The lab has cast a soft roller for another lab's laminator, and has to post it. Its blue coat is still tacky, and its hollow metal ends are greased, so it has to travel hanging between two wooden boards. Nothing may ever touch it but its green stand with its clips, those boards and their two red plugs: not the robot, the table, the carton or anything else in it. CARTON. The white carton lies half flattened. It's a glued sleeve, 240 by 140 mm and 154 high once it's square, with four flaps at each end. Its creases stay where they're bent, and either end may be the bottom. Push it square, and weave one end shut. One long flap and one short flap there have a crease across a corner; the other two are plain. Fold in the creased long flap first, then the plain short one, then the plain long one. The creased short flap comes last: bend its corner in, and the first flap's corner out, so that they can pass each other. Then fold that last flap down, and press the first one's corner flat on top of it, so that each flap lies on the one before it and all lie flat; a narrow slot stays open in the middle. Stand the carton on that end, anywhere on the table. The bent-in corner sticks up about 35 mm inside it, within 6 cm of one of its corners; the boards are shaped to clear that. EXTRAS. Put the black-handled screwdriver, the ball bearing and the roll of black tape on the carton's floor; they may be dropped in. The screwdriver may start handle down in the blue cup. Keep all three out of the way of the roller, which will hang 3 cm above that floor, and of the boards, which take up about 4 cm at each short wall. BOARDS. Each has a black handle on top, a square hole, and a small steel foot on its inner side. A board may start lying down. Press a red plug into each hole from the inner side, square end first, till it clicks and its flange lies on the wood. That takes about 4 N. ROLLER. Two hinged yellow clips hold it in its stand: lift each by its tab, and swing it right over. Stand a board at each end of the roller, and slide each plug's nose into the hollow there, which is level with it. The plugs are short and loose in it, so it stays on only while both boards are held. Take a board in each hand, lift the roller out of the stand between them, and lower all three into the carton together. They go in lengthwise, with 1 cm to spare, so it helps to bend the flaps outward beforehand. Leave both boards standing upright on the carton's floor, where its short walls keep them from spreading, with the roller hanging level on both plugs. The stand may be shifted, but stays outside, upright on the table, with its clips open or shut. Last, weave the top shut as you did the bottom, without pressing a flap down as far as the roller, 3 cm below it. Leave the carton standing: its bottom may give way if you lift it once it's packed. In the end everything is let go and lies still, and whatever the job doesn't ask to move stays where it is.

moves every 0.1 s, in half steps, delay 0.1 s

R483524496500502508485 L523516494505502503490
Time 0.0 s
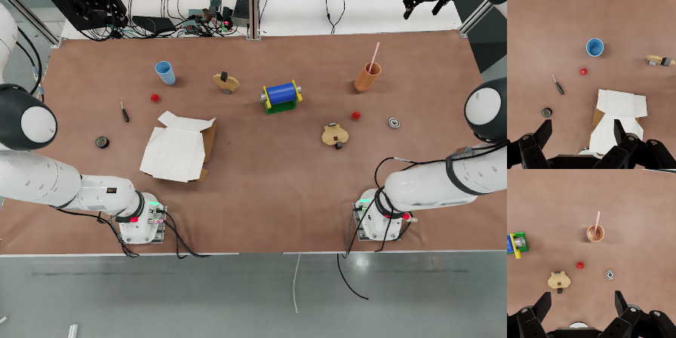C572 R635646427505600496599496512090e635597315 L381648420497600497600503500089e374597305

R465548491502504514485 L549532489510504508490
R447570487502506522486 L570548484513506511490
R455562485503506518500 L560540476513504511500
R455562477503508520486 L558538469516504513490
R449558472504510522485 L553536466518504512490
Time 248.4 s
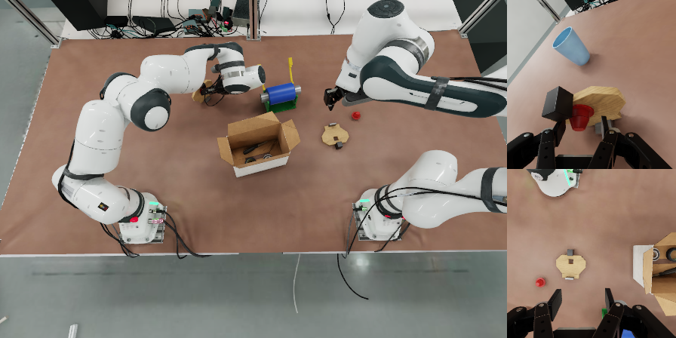C572 R577684368506600495403505476065e659598288 L437746429422559520559557558056e416642347

L498492499
L498494499
L498496499
hold
hold
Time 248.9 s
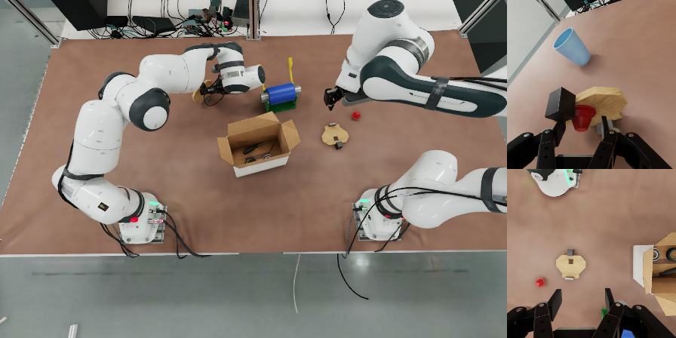C572 R577684368506600495403505476065e659598288 L437745429422559521559557558056e416641346

hold
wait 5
R509516510499514494500 L523484494
R520530520499530488500 L542468487
R528542528500540484500 L558444483
R532552535501544479500 L563422482
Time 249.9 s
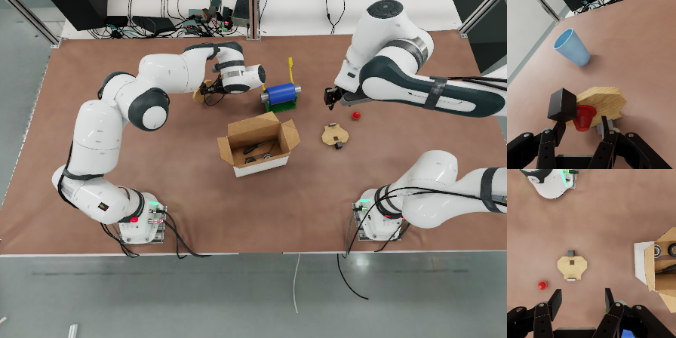C572 R579686369508599494401507486065e657597289 L439743429423560522560556558056e416640345

R524544531500534484500 L554428484
R523542533502534483500 L538422486
R520540536504536484500 L520420489494498501500
R515532535505532486500 L510432489492498500500
R518536539506536484500 L506456490490496501500
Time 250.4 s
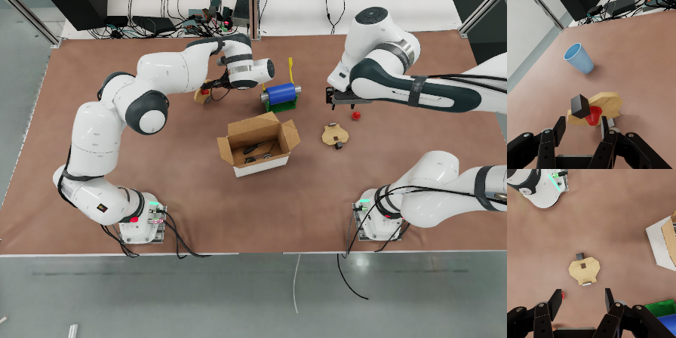C572 R584694373517598491402517510065e651596292 L446728428423558525560554560056e417636342

R522540544508540482500 L505478488489496499500
R525544549509546479496 L505496486490496501500
R526548553511548477500 L505506486490496501500
R524550554511548477495 L505508486490496501500
R525550556512548476500 L505508486490496501500
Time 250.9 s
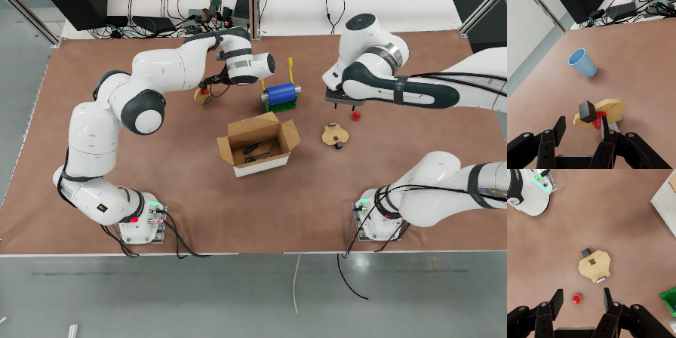C572 R590702378525596490411527538061e643595296 L446724428423559525560554560056e417634341

R525550556512546476500 L505508486490498501500
R525550556514546476500 L506506492492498500500
R525550556514546476500 L507504496494498500500
R527550555516546475500 L508504498
R527552555518546475500 L508502500
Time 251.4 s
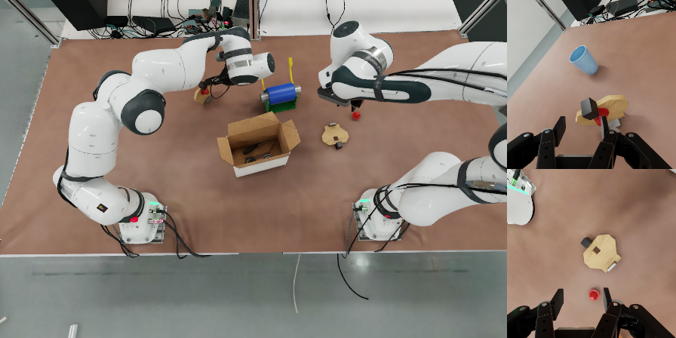C572 R596711385536593488432535564060e633595303 L445725426423559522559555559056e417634341

R527552555518546475500 L508502500
R527552555521546476500 L508504500
R527552557521544476500 L508504500
R529552557523544476500 L508504500
R531552556523544476500 L508504500
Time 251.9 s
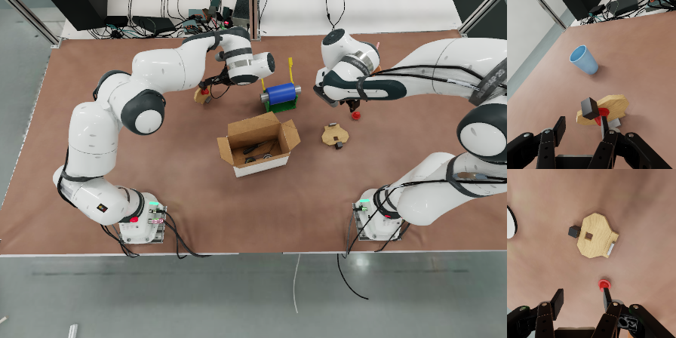C572 R602720391545588487459534585060e624598311 L445725426423559522559556558056e417634341

R531552558523544476500 L506504500
R531552558525542475500 L507504502
R532552560527542475500 L504504501
R534554559527542475500 L504502501
R534554559528540474500 L502502500
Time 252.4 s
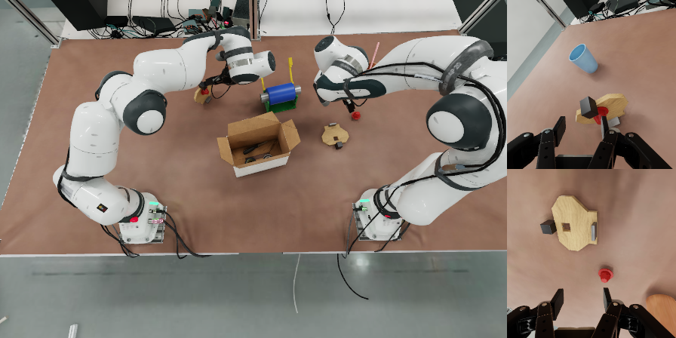C572 R608729397554583485490524597060e614603320 L446725427423560521559556558056e417636342

R534554559528540474500
R535554557530538474500
R532550554528534474500
R526538545524526479500
R522532536517516485500e474532536
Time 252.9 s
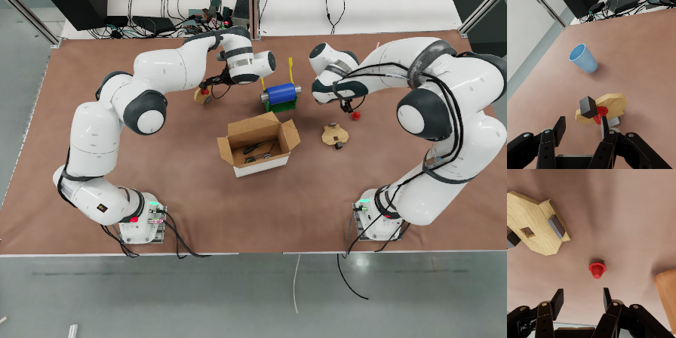C572 R614738403562577484516507598060e606609327 L446725427423560520559556558056e417636342

R520526528512508491500e484522527
R520522522507504494500
R519520516505504497500
R516520514
R514522515
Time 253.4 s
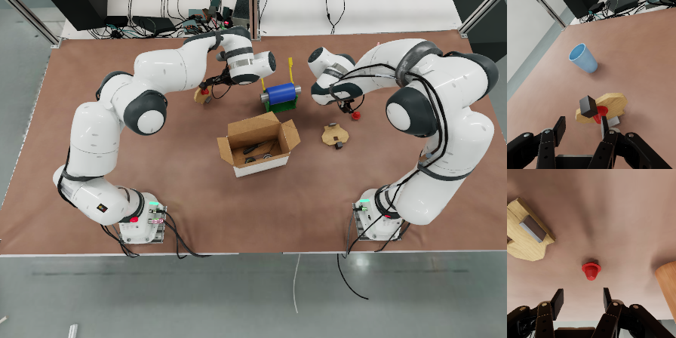C572 R617742404565575484521503598060e604612331 L446725426423560521559556558056e417636342

R516522513506502499500
R515522511
R515518509
R512514507
R510510506
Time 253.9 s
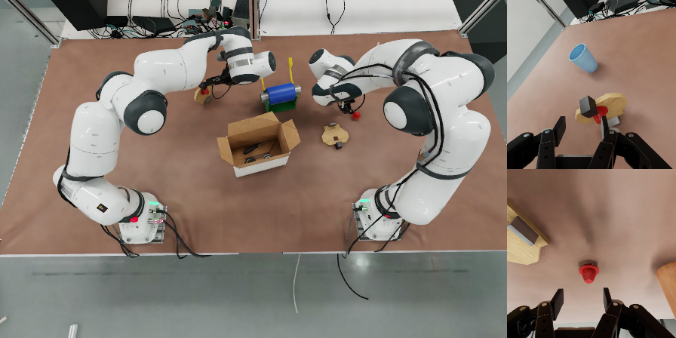C572 R619744405565574484522501597060e603613332 L446725426423560521559556558056e417636342

R508508506
R508508506
R507508504
R507506504
R505506503
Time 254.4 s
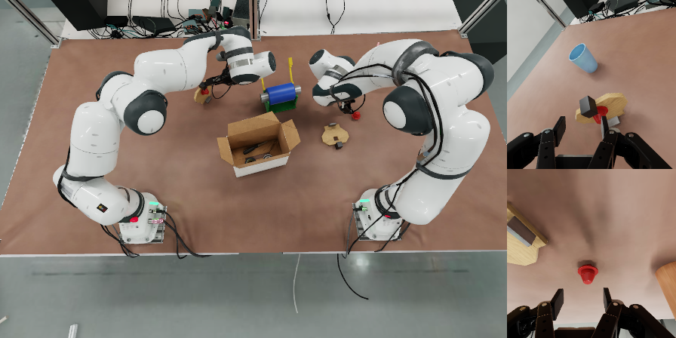C572 R619745406565574485522500597060e603613332 L446725426423560521559556558056e417636342

R505504503
R502504501
hold
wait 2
R520518497
R536530495
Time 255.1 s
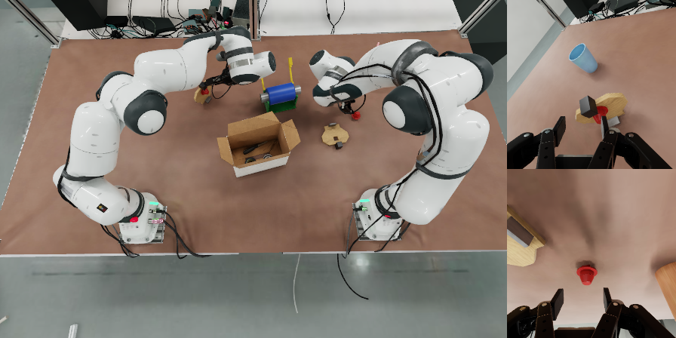C572 R619746406565575485522500598060e603614333 L446725426423560521559556558056e417636342

R541536491
R543538491
R535532493
R528526495
R522520496
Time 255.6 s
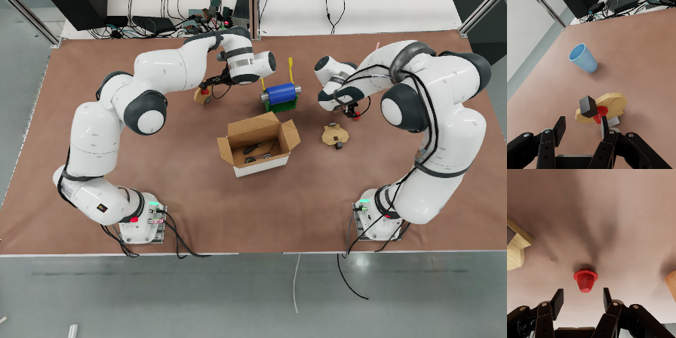C572 R626752404565575485522500598060e603615335 L446725426423560521559556558056e417636342

R516516498
R514512498
R514512498
R516512500
R518512499
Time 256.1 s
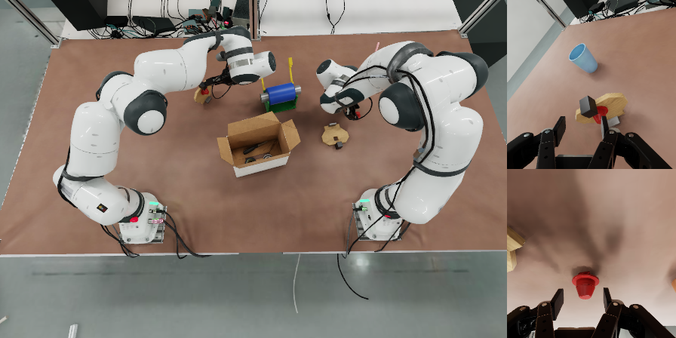C572 R629755404565575485522500598060e603616336 L446725426423560520559556558056e417636342

R515508500
R510504499
R504500501
hold
R502498501500500498460
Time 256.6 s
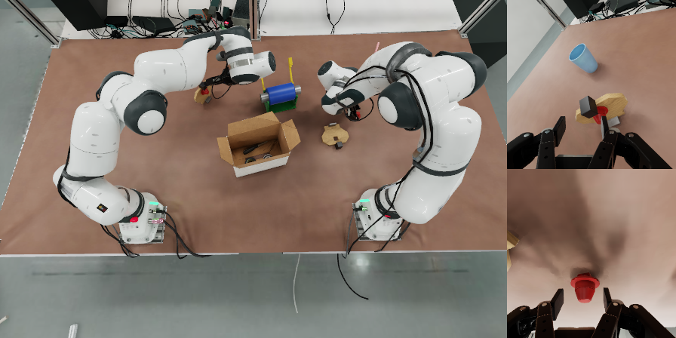C572 R630757403565575485522500598060e603616337 L446725426422560520559556558056e417636342

R502498501500500498460
R502498501500500498460
R502498501500500498460
R502498501500500498471
R502498501500500498471
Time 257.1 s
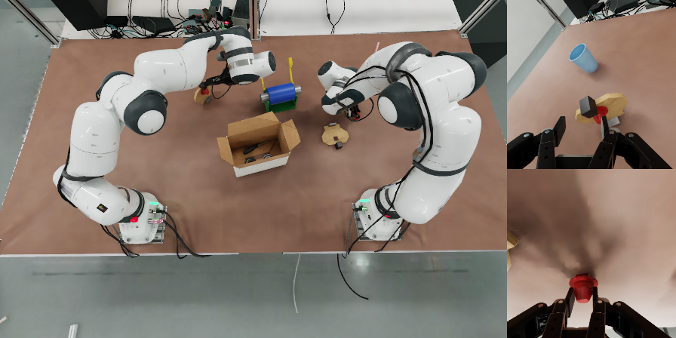C572 R630757403565574485522500598029e603616337 L446725426422560520559556558056e417636342

R502498501500500498471
R502498501
hold
hold
hold
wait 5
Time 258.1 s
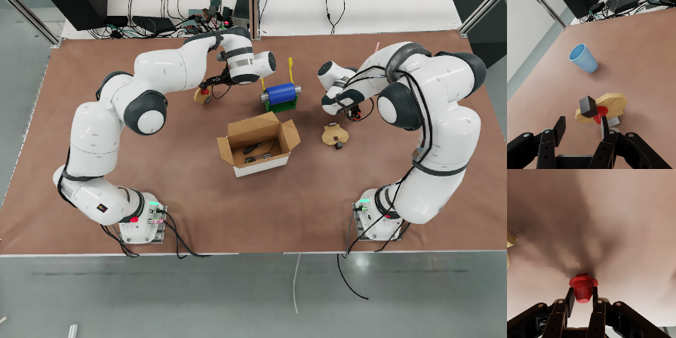C572 R631757403566574485522500598029e602617337 L446725426422560521559556558056e417636342

hold
hold
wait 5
R497466497500506502490
R495432495503510503490
R483426484504526507490
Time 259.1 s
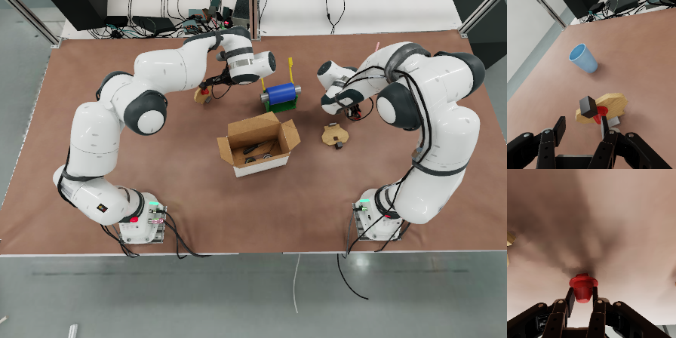C572 R631755404567573484523500597029e603616336 L446725426422560521559556558056e417636342

R469428469505540511490
R457448453506552515490
R452466448506556515490
R451480446505558513490
R454486448505558511490
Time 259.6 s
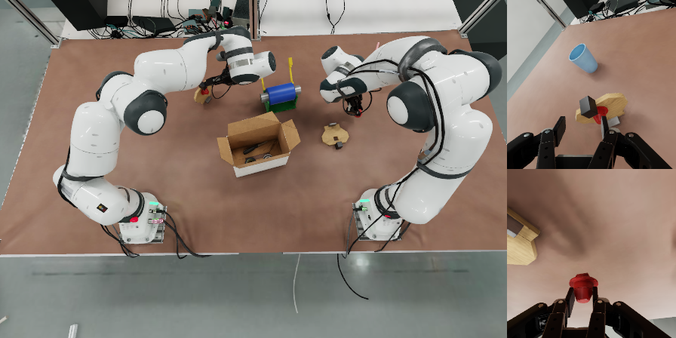C572 R625745398557576469549498587029e606612333 L446725426422560521559556558056e417636342

R454486450504560509490
R455484452502560510490
R453482452502560510490
R453482454502562510490
R451480453502562508490
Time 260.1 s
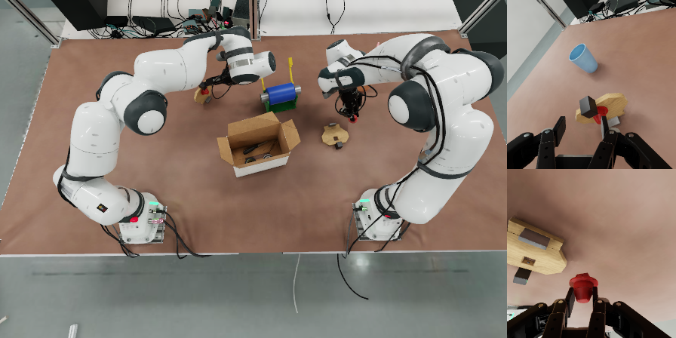C572 R618744389542578453576498565029e607612333 L446725426422560521559556558056e417636342

R451478453500562508490
R451476453498562507490
R451476453498562507490
R451476455497562505490
R449476455497562505490
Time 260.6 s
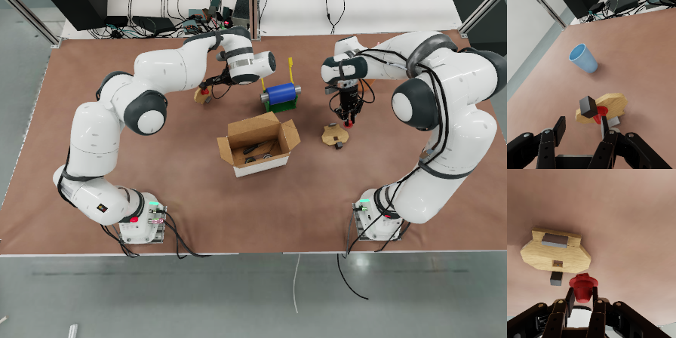C572 R610742381523577440594498534029e609611333 L446725426422560521559556558056e417636342

R450476451495562505490
R449478447493562504490
R455492447493556504490
R460504450495548503490e537482491
R469510458497538505490e531484492
